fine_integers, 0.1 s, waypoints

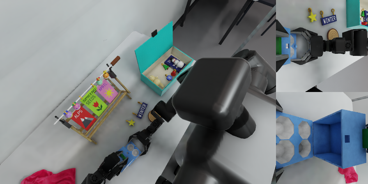R 207 145 12, 16 89 -44, 98 -18 0, 92. L 219 215 163, -13 -71 -69, -98 18 0, 32. Camera 135 202 989, 26 -35 -90, -81 -58 0
20658,14542,1168,-16895,-14140,-10581,9220,21926,21492,16274,15663,-18735,6661,3231

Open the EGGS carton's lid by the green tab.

20691,14490,1175,-16949,-14172,-10523,8036,22939,27387,14988,15855,-18771,6542,2852
